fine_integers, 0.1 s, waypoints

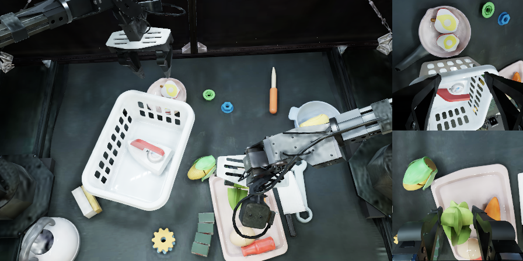R -6 -87 76, 6 19 -98, -14 -97 -20, 41. L 244 99 160, -15 -27 -95, -26 -92 30, 61. Camera -226 4 791, 44 0 -90, -4 -100 -2
-625,-8744,7599,-29354,2089,-632,4057,24365,9908,15974,28155,-4071,-1625,6058

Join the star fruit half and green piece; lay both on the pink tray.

-761,-8234,3393,-29888,1731,1118,2937,24814,9485,14002,28293,-3965,-1799,6140
